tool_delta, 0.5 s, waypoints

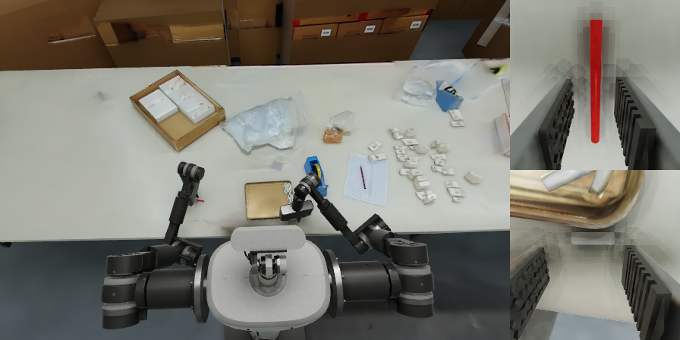R 157 1292 542, -1 100 0, 98 1 22, 44. L -332 1296 666, -1 100 0, 14 0 99, 24. Camera 1320, -2 84 54, 100 2 0

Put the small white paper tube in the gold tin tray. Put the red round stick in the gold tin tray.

R503501505500500500499 L500500504500500501499
